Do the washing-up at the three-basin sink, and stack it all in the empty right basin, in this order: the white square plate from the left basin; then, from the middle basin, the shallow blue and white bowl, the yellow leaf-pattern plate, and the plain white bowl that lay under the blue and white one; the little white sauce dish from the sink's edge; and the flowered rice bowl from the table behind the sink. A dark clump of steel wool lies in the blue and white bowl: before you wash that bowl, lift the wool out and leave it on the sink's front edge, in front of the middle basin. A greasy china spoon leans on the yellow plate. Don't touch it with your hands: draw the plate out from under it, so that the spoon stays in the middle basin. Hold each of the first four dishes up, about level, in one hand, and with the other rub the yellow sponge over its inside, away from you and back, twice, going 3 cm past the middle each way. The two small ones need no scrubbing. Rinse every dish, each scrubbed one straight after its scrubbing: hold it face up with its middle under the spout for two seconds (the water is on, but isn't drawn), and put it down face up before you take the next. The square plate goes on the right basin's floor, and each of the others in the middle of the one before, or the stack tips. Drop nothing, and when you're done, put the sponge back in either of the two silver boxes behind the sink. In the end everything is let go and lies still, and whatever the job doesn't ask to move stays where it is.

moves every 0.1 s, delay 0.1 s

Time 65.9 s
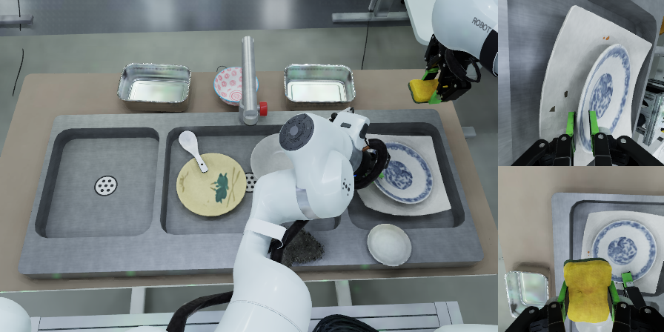C562 R597668382500600501511501401044e602586263 L577710354563576517573434521015e476644243

L500502500
L500502500
L500502500
hold
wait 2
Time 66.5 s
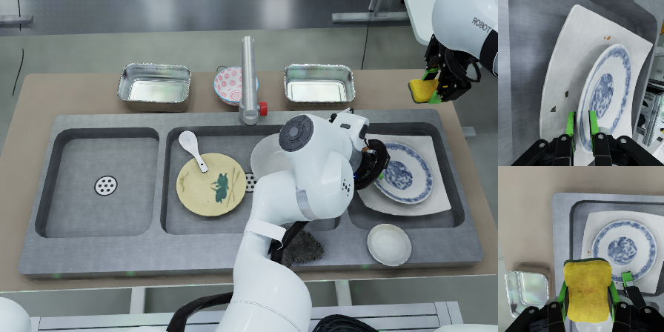C562 R597668382500600501511501401044e602586263 L577710354563575517572434521015e476644242

hold
L498500500
L496499499
L490498498
L486496496
L482493493
L482491491
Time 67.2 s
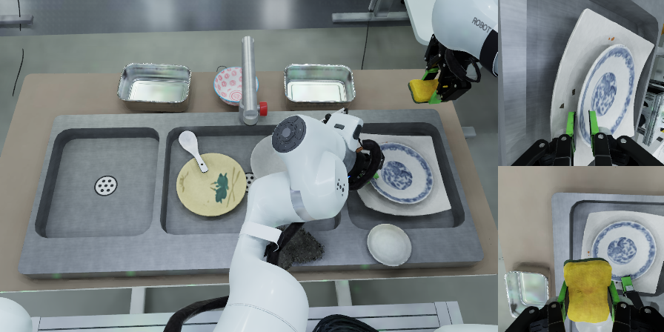C562 R597668382500600501511501401044e602586263 L573710354563575517572434521015e475642240

L479488485500498499500
L476487481501496499500
L474487476501495499500
L474488474501495499500
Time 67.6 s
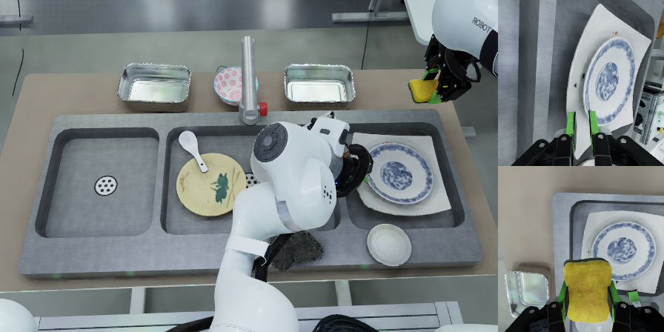C562 R597668382500600501511501401044e602586263 L565705348564574520571433523015e472636231

L473489476500495498500
L473489476501495498500
L472490478501495498500
L471491480501495499500
